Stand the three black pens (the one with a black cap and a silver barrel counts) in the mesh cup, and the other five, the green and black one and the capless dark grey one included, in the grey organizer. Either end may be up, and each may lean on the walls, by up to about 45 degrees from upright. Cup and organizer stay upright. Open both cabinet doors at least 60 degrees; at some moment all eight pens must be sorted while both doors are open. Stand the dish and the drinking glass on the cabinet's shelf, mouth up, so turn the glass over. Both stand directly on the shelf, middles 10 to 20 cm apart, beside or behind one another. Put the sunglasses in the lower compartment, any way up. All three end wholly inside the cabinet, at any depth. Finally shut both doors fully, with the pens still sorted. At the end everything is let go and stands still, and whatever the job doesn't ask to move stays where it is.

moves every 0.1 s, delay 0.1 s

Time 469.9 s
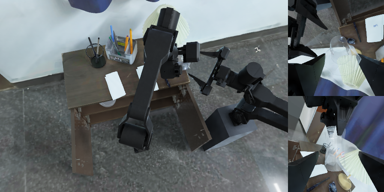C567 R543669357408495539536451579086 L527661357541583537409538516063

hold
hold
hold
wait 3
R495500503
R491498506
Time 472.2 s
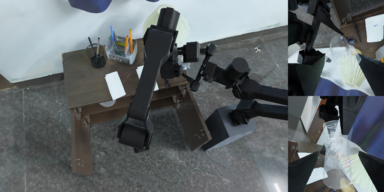C567 R533669362408495539536451579086 L527661357541583537409538516063

R496500502
R496499501
R495499501
R495500501
R496500502
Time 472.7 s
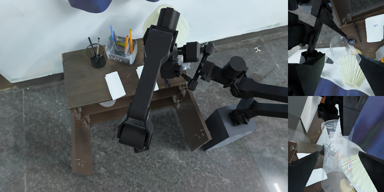C567 R530668363408495539536451579086 L527661357541583537409538516063

R497500501
R498500500500500500460
R500500500500500500460
R500501500499500500460
R500500500499500500460
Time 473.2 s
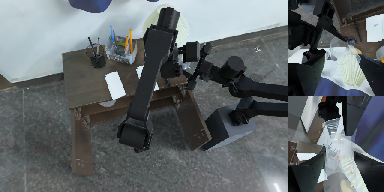C567 R530669363408495538536451579056 L527661357541583537409538516063

R500499500500500501460
R500499501500500501460
hold
hold
hold
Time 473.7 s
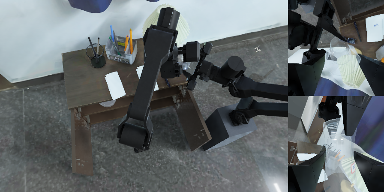C567 R529669363408495538536451580056 L527661357541583537409538516063

hold
L500501500500500500524
L500501500500500500524
L500500499500500500523
hold
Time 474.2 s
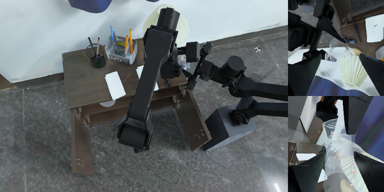C567 R530669364408495540537452580056 L527661357541583537409538516088

hold
hold
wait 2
L498496499
L496492497
L496491495
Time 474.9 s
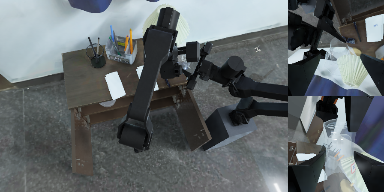C567 R530669364408495539537452580056 L526659357541583537409538516087

L495492496
L496491495
L496490495
L496491495
L496491496
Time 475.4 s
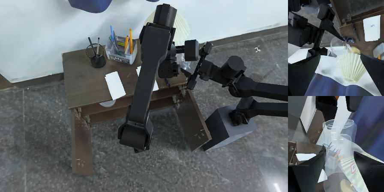C567 R530669364408495539537452580056 L524655354541583538409538516087

L498495498
hold
hold
hold
R503499505502502499490
R510496520505509496490
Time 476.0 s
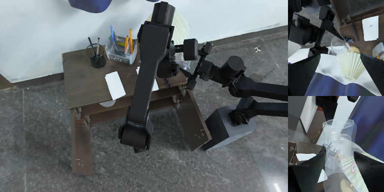C567 R530669364408495539537452579056 L523653354541583537409538516087

R520491539510517492490
R533488555514525488490
R547485564517530484490
R560483564517533480490
R570482559515534477490
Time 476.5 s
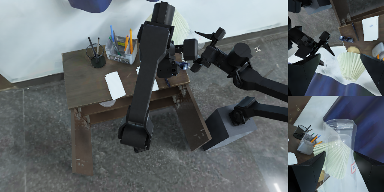C567 R546664387428500569549429551056 L523653354541583537409538516087

R576482550512534475490
R575483538509531475490
R567485525506526478490
R554489515503520483490
R533492507501512490490
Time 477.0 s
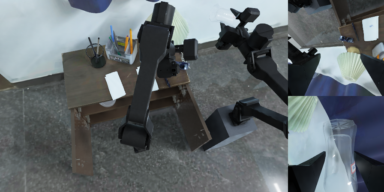C567 R584656408476507597529405514056 L523653354541583537409538516087

R514496502500505496490
R503499500
R500499500
hold
hold
L500499500501500500460
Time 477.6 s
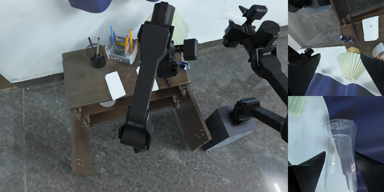C567 R587655409480508598526404513056 L523653354541583537409538516087

L500500500500500500460
L500500500500500500460
L500500500500500500474
hold
hold
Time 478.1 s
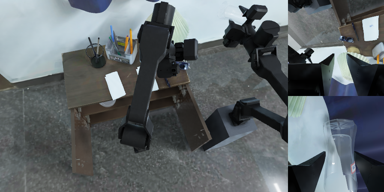C567 R587655409480508598526404513056 L523653354541583537409538516025

hold
hold
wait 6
L500505503499499500500
L502518510496496502500
L505536518492491505500
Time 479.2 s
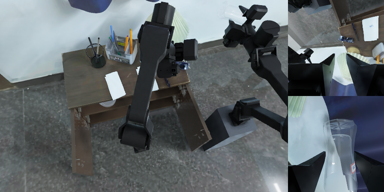C567 R587655409480508598526404513056 L524656355540584536408537514024

L508555523489487508500
L509569523488484510500
L509578518489482511500
L508580511491482513500
L505579503493483514500
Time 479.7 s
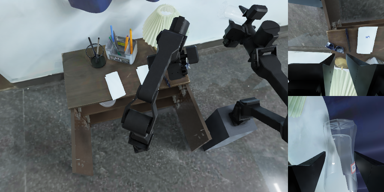C567 R587655409480508598526404513056 L528690364515595527403520484024

L502571496496484514500
L499560492498486512500
L497545492500489509500
L497527494501494506500
L498510498501498502500
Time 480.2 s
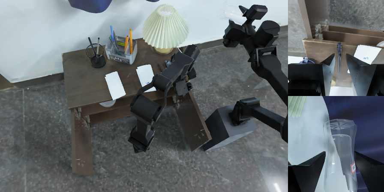C567 R587655409480508598526404513056 L528715360492597525407501464024

hold
hold
hold
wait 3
L500505501
L499511502
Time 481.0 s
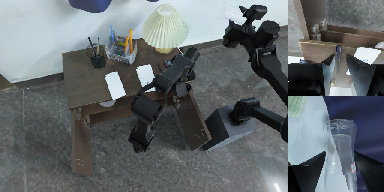C567 R587655409480508598526404513056 L528717360491596526407501464024

L499513503
L499512504
L499512503
L499511503
L499510502
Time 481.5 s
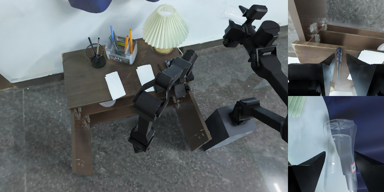C567 R587655409480508598526404513055 L528723362491596526407501463024

L499508502
L499506502
L499504501
L499504501
L500504501
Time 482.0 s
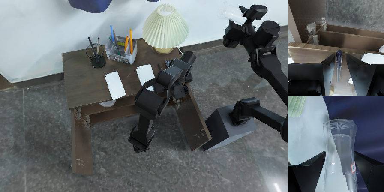C567 R587655409480508598526404513055 L527726362491596526407501464024

L500502501
hold
L500502500499500500495
L500501500500500500495
L500502500500500500495
L500502500500500500495
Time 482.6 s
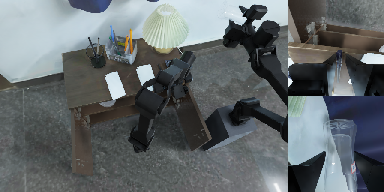C567 R587655409480508598526404513055 L527726362491596526407501464017

L500501500499500500495
L499502500499500501495
L501500499499500499495
L501500499499500500495
L500501500500500500495
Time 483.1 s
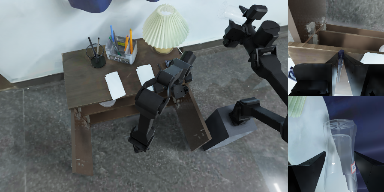C567 R587655409480508598526404513055 L527726363491596526407501464009

L500501500500500500495
L499501499500499500495
L500501499500500500495
L500498499499500500509
L500495499
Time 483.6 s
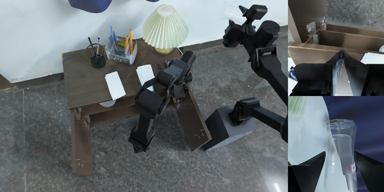C567 R587655409480508598526404513055 L527726363491596526407501464009

L500491500
L499488500
L499488497501493497500
L498489494502486494500
L498490492502483492500
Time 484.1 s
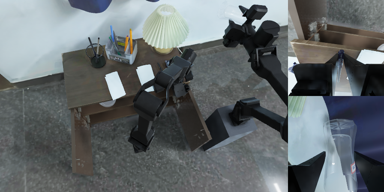C567 R587655409480508598526404513055 L527721361492596526410504456010

L498489492502483493500
L498490491502483493500
L498490491502483493500
L498490491501484492500
L498490491501484492500
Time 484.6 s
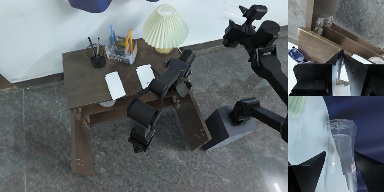C567 R587655409480508598526404513055 L527716357496596527428516433010

L498494495500490495500
L500498498500496498500
hold
hold
hold
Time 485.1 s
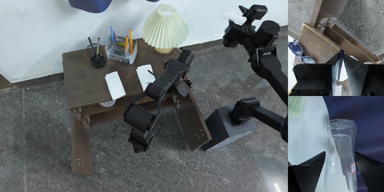C567 R587655409480508598526404513055 L526715356498596527435519426010

hold
L498498503501498499500
L494495510502492496500
L489490520504483492500
L482484530507475488500
L473479538509468485500
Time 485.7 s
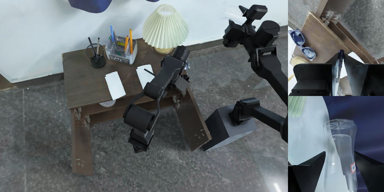C567 R587655409480508598526404513055 L522712363501595532454529416010

L463475542511463482500
L452470544512459480500
L441465543514457478500
L431461539516456478500
L424458533518456478500
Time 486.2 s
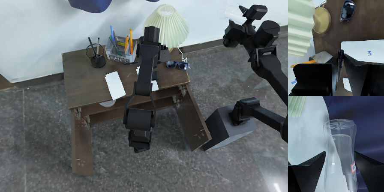C567 R587655409480508598526404513055 L497697385501584554532551420010

L420455524520458479500
L418454514520461480500
L419455505520464482500
L425458497519469485500
L434462491517474488500
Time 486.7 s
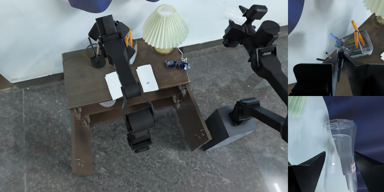C567 R587655409480508598526404513055 L457675393481564574585549480010

L447468488515479490500
L462476489511485493500
L478486493507491496500
L491494497503497499500
hold
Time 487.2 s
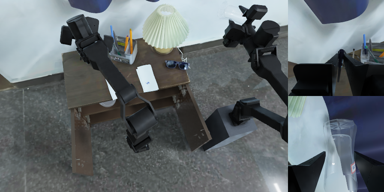C567 R587655409480508598526404513055 L440665389469554578591541509010

hold
hold
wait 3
L498501504504497495500
L494501508509494490500
L492503510512493487500
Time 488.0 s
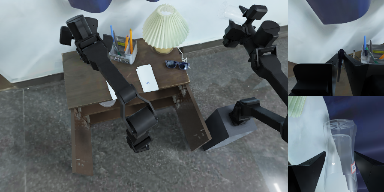C567 R587655409480508598526404513055 L439665390469551580593534514010

L492503510512494487500
L492503509511494487500
L492503510511495487500
L491504509511495487500
L492503510512496487500
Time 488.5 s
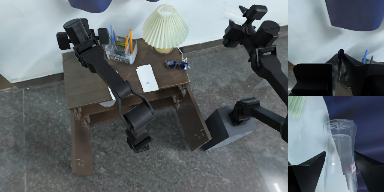C567 R587655409480508598526404513055 L435666395470541586595509529010

L492503510512496486500
L492504509511496486500
L495507505506498492500
L498513502502499497500
L499515501
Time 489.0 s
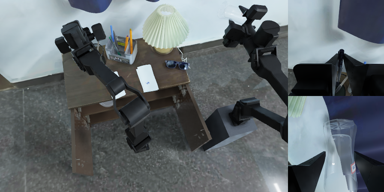C567 R587655409480508598526404513055 L432668398472534590593488534010

L499515501
L499515501
L499514501
L499514500
L500515500
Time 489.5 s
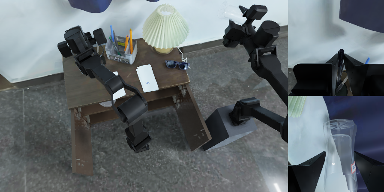C567 R587655409480508598526404513055 L431675399472534590593488534010

L500514500
L499515501
L499514501
L499515500
L499515500
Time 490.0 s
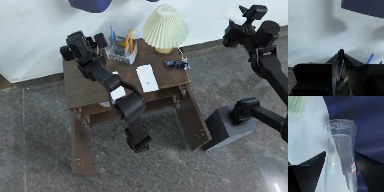C567 R587655409480508598526404513055 L431682399472534590593488534010

L499515500
L499515500
L500515501
L499512501
L500511500
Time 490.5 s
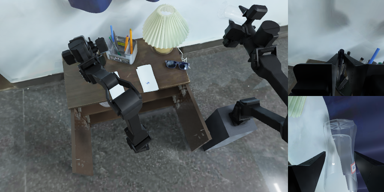C567 R587655409480508598526404513055 L431689399471534590593488534010

L500510500
L500509500
L500505500499500500514
L500502500500501500508
hold
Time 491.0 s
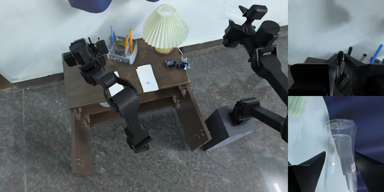C567 R587655409480508598526404513055 L431692399472534590593488534020

L500500500500500500495
L500500500499500500506
hold
hold
hold
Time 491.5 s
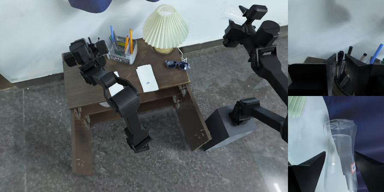C567 R587655409480508598526404513055 L431692399472534590593488534018

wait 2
L501500498
L501498496
L502498494
L502497494
L502497494
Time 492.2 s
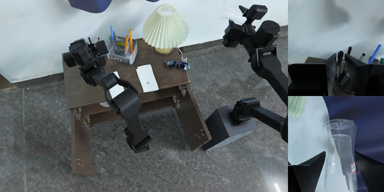C567 R587655409480508598526404513055 L431691397472534590593488534018

L502498494
L501500494497500499495
L500502494494501499495
L499502495492501499495
L499501496493500500495
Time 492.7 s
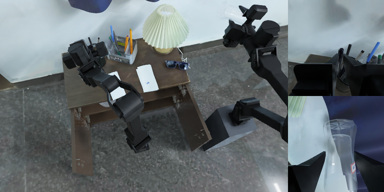C567 R587655409480508598526404513055 L431691394473540587593489534013

L499501496494500499495
L500503496494501498500
L500502496494501498500
L500502496494501499495
L500502496495501499495
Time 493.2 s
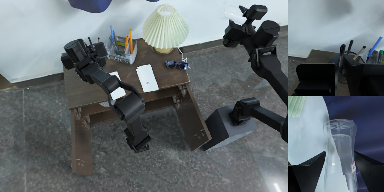C567 R587655409480508598526404513055 L431692392475550583594491534000

L501501496495501498500
L501502496495501497500
L501501496495501497500
L501502496494501497509
L500502496495501497500
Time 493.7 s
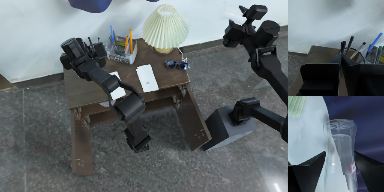C567 R587655409480508598526404513055 L431692390479558579594490533000

L500500498497500498500
hold
hold
hold
hold
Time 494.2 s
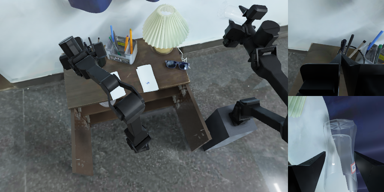C567 R587655409480508598526404513055 L431692389480561577594489533000

L494505495498498499500
L479516480494491496500
L460529457488482492500
L447541433482473487500
L446547413479468483500
L453549397477465480500
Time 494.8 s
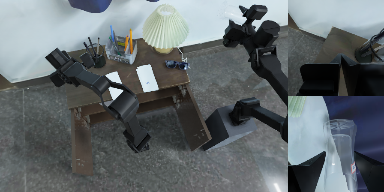C567 R587655409480508598526404513055 L412707365469580552575486565000

L467547387477465478500
L484540386478466477500
L499532393481469478500
L510523411485474480500
L513516434489481484500
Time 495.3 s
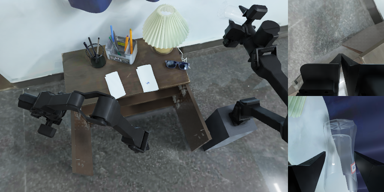C567 R587655409480508598526404513055 L404726312488599506525497597000

L510508461493489490500
L505503485497496496500
L501500497
hold
hold
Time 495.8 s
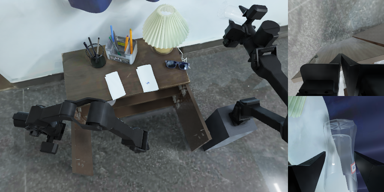C567 R587655409480508598526404513055 L406728302496600499516502599000

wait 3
R496502500500499499490
R487505499500496496490
R472512497500491492490
R459518495500486488490
R447524490501481485490
R438529482503478482490
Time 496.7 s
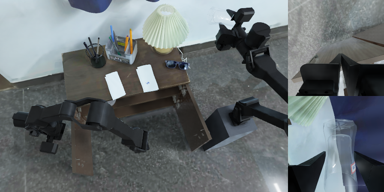C567 R572661407464511593509402516055 L406728302496600499516502599000

R431532472504475480490
R429534463506472479490
R429536453509470479490
R433538443511469480490
R439538434513468481490
